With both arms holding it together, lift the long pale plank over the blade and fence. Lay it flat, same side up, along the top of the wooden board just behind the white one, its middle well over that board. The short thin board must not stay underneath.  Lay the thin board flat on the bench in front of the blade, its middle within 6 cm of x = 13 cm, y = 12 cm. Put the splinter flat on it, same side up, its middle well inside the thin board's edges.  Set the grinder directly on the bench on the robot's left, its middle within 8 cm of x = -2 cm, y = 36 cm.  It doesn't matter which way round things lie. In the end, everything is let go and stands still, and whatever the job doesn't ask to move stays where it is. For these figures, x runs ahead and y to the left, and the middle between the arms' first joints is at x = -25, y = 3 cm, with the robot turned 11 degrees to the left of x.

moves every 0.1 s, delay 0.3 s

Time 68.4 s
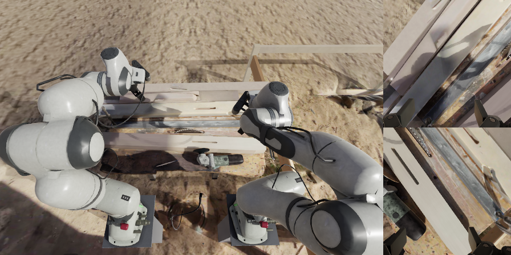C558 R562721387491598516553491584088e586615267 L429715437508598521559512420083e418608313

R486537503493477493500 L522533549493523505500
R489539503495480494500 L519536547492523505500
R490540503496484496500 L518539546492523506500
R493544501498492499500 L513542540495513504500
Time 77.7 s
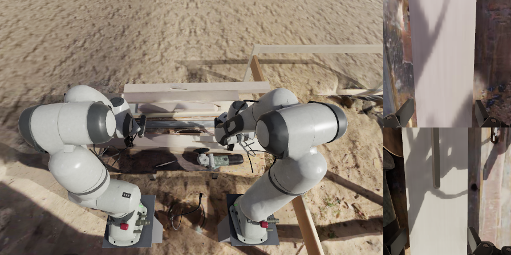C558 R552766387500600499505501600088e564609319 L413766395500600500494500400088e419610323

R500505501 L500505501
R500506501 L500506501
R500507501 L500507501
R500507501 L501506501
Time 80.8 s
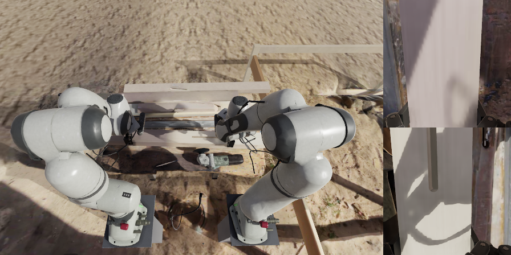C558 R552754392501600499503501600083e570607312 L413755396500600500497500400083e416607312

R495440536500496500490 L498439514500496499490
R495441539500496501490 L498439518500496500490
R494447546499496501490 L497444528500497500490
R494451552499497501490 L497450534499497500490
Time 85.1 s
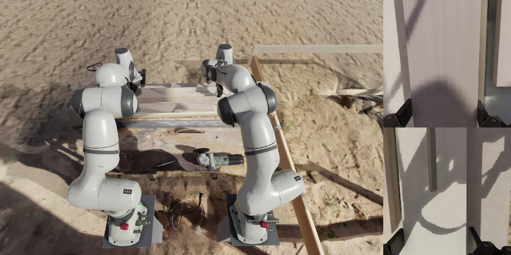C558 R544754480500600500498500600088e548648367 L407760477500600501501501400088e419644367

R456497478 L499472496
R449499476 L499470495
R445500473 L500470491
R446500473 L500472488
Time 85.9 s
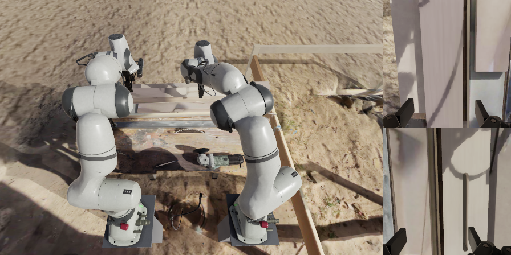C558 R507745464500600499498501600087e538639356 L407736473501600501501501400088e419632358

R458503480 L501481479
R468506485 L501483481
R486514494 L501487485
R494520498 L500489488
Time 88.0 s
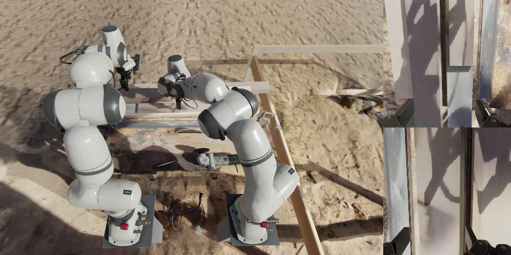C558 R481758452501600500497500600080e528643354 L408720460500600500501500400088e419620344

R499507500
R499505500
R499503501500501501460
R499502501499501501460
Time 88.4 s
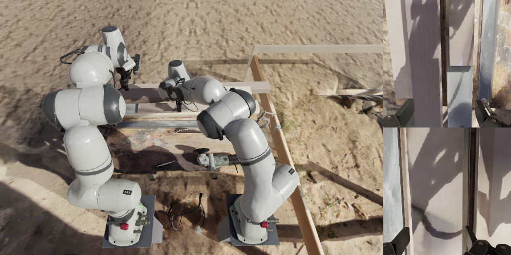C558 R481763452501600500497500600080e528645355 L408720460500600500501500400088e419620344

R500501500499500500460
R500501500500500500460
R500501500500500500460
R500501500500500500460
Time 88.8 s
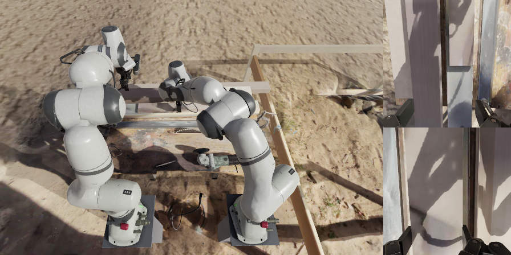C558 R481763452501600499498501600070e528646355 L408720460500600500501500400088e419620344

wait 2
R500489499
R500478498
R502472487
R506475475
R510490455500502499490
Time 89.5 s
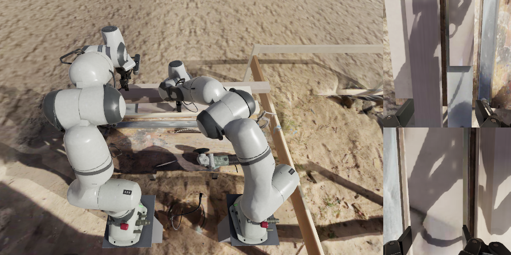C558 R480761452500600499498501600070e528643354 L408720460500600500501500400088e419620344

R512497444501503500490
R514498436
R515496436502502500490
R514495436501503500490
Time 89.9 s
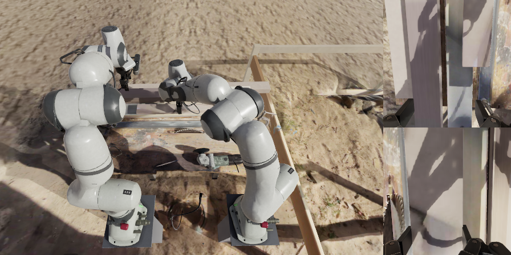C558 R483755436501600498500502600070e532632345 L408720460500600500501500400088e419620344

R513497436501503500490
R511502447
R509507458501502500490
R505524477
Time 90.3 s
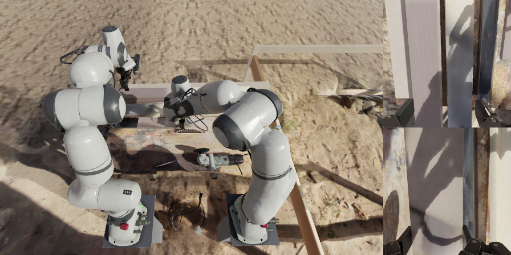C558 R488755409501600498503502600070e538620332 L408720460500600500501500400088e419620344

R502536488
R500538498
R498531501
R497516502
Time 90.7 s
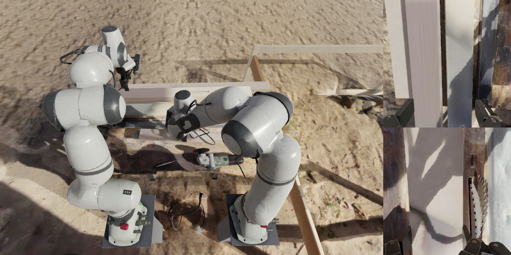C558 R490763396501600499505501600070e540617328 L408720460500600500501500400088e419620344

R497510501
R498506500
R498505500
R498501501
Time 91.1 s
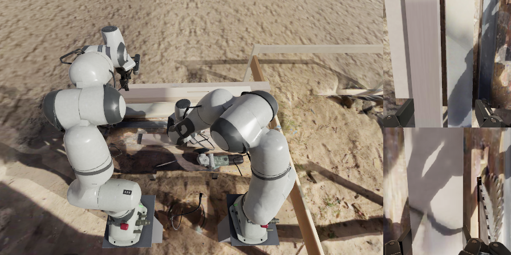C558 R490774396501600499505501600070e535622333 L408720460500600500501500400088e419620344

hold
hold
hold
hold
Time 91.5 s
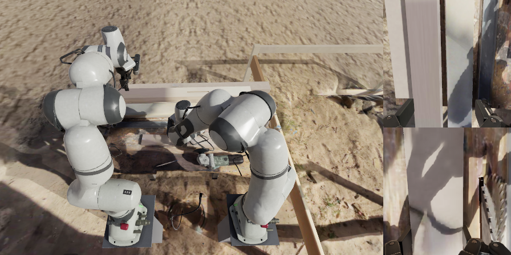C558 R490775396501600499505501600070e534622334 L408720460500600500501500400088e419620344

R499500500500500500514
R499500500500500500510
R500500500500500500510
R500499500500500500505
R501488500
R501476499
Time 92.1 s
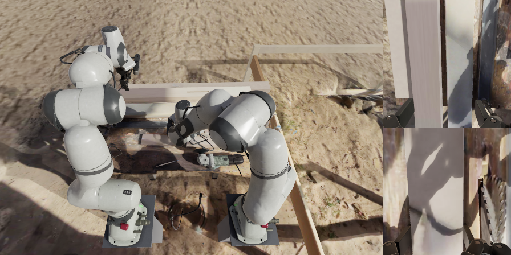C558 R490775396501600499505501600080e534622333 L408720460500600500501500400088e419620344

R498466494500499500500
R495464489
R484478475500494499483
R477489465500489499483
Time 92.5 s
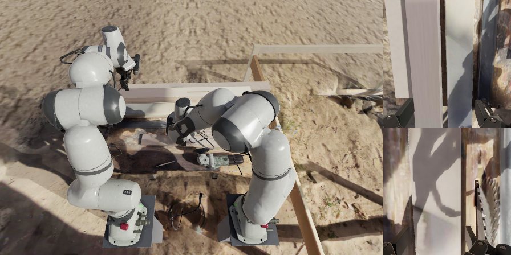C558 R489767396500600499505501600080e537619330 L408720460500600500501500400088e419620344

R469499455500487499468
R466498452501487500479
R466497453501487500467
R467497454500488500473
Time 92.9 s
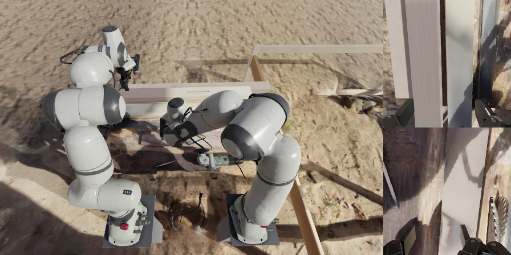C558 R479761383501600499491501600063e539615323 L408720460500600500501500400088e419620344

R476506466500491499474
R482514476500493499484
R492522490501497500492
R497523498
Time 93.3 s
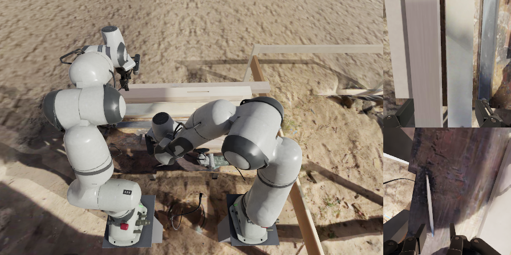C558 R464760364500600499473501596027e536616319 L408720460500600500501500400088e419620344

R501512501
R501503501
R500497501
hold
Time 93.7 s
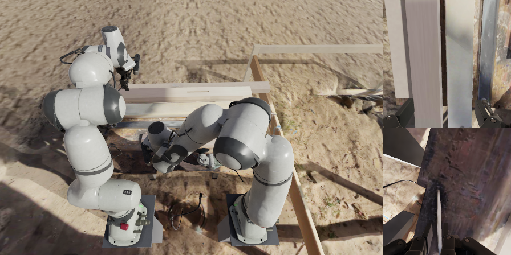C558 R462769361500600500471500596019e532618321 L408720460500600500501500400088e419620344

hold
hold
R504507501
R507515502
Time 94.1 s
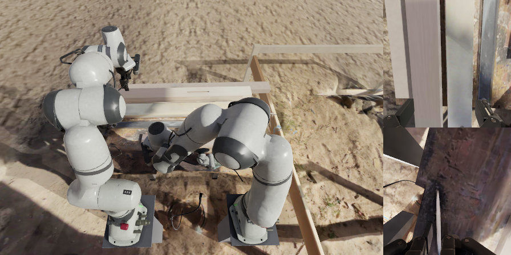C558 R462769362500600500471500596019e531619321 L408720460500600500501500400088e419620344

R505518503
R501516502
R499508501
R499505500
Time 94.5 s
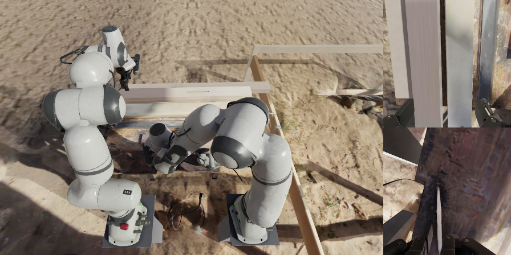C558 R464773362501600500471500596019e530620322 L408720460500600500501500400088e419620344

R499505500500501500481
R499505500500501500481
R500505500500500500483
R501505498499499499493
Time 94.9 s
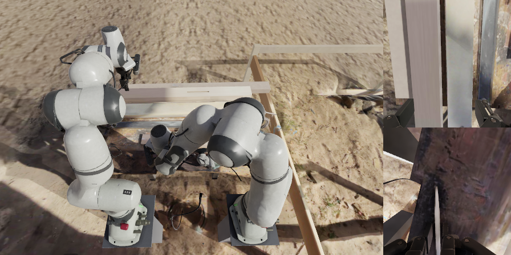C558 R464775362500600500471500596016e528621323 L408720460500600500501500400088e419620344

R502503498499499499494
R502503498499500499494
R502503498
R502503498
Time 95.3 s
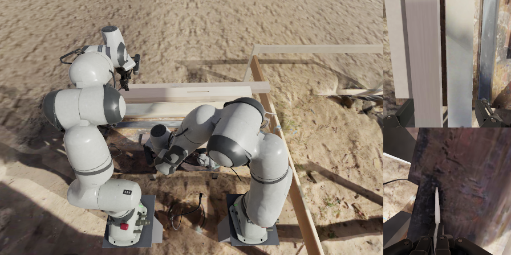C558 R464775363501600500471500596005e528621324 L408720460500600500501500400088e419620344

R502503498
R502503498
R502503498
R502503498
R502503498
R502503498
R502500498
R502498498
R501498498
R500498500
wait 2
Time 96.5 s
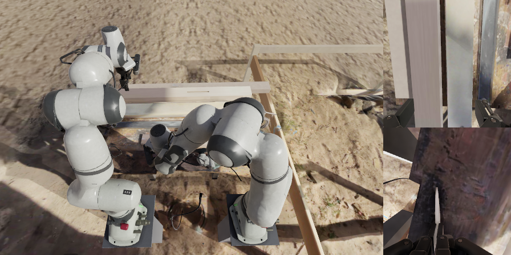C558 R464774362501600500471501596005e528621323 L408720460500600500501500400088e419620344

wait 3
R500496499
R500493499
R500487499
R501484500
R503479504500501500494
R505476508
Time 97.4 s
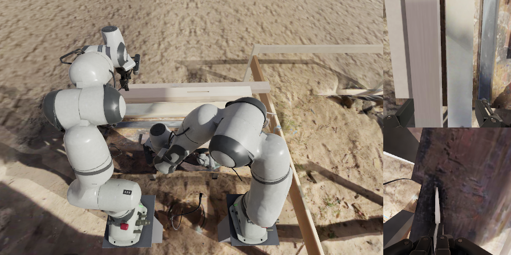C558 R464771362501600499471501596005e531619322 L408720460500600500501500400088e419620344

R513485523500506500494
R519495534500510500494
R526504549500513500494
R526503554500514500494
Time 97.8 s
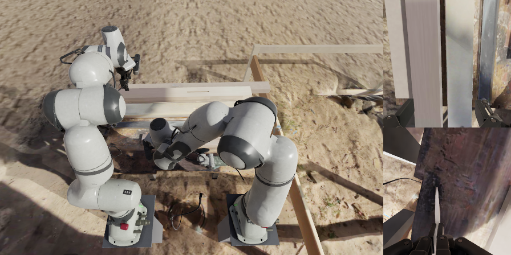C558 R466762366501600499475501597005e535617321 L408720460500600500501500400088e419620344

R525502552500514500494
R524502547500513500494
R515508531500508500494
R510514521500505500494
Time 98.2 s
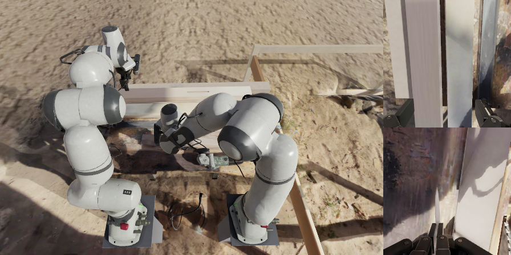C558 R479763387501600499496501600005e537617326 L408720460500600500501500400088e419620344

R502516508
R500514504
R499508501
R499506501
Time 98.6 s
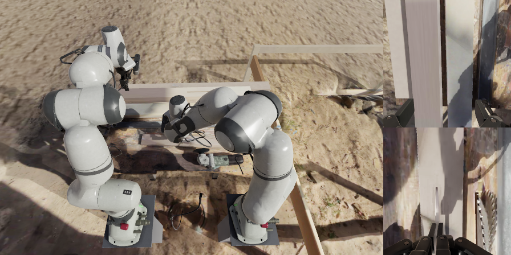C558 R484768397501600499505501600005e537620332 L408720460500600500501500400088e419620344

R499503501
R499502501
hold
hold
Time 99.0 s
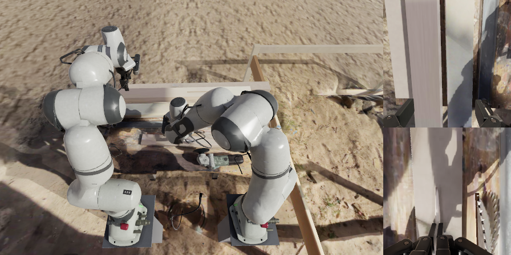C558 R484770397501600499505501600005e535622333 L408720460500600500501500400088e419620344

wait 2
R499500501500500500516 L500499500
R499500501500500500516
R500499500500500500515
R500500499500500500506
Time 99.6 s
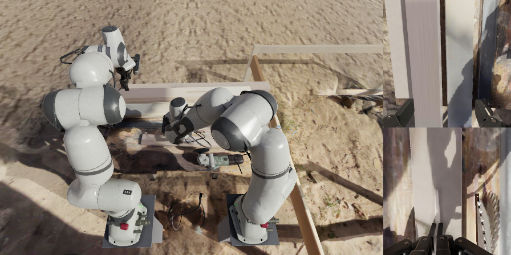C558 R484771397500600499505501600006e535622333 L408720460500600500501500400088e419620344

R502487501 L508500494
R503475502 L516501488
R510453503 L532503476
R515442504 L539504470
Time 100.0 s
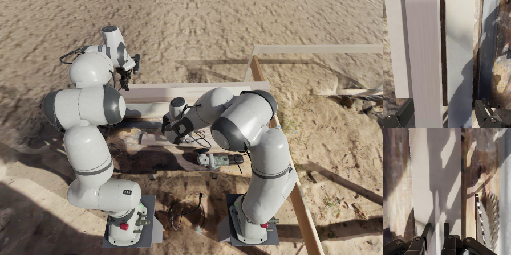C558 R483770397500600499505501600022e537620332 L408720459500600500501500400088e419619342

R530442505500500499505 L545505465500499500500
R540448506500500499505 L545505465
R554463507500500499512 L545505465
R559471506500500500508 L546506465
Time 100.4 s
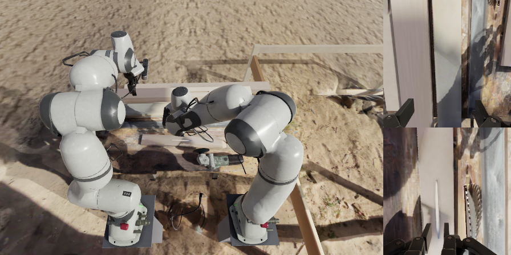C558 R489748399500600499505501600022e547613323 L424722448500600500502500400088e422614334

R564478505500500500513 L546505465501499501500
R564480506501499500507 L546505465
R564479506501499499513 L546505465501499500495
R563480506500500499507 L546505465500499500495
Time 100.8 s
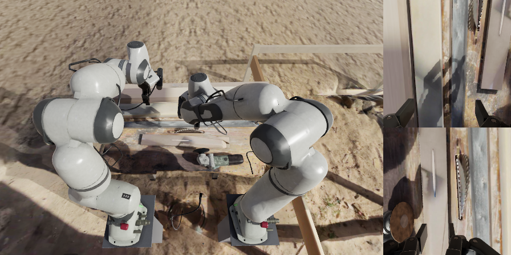C558 R513735401500600499506501600036e561608312 L443724432500600499502499400088e424610324

R563480506500500499513 L545505465
R563480506500500500507 L547505465
R563480505500500500513 L547505465
R564479505500500500507 L546505465501499500500
